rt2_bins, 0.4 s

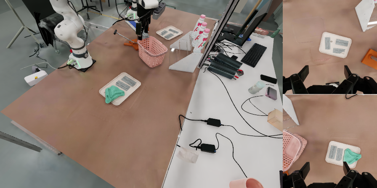R 560 -491 438, 2 1 -100, 4 -100 -1, 85. L 565 483 487, -6 -1 -100, -13 -99 2, 88. Camera 845 -1154 858, -22 54 -81, 90 44 5

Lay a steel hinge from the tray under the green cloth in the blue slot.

0 110 116 88 128 128 122 187 128 128 128 128 128 128 0
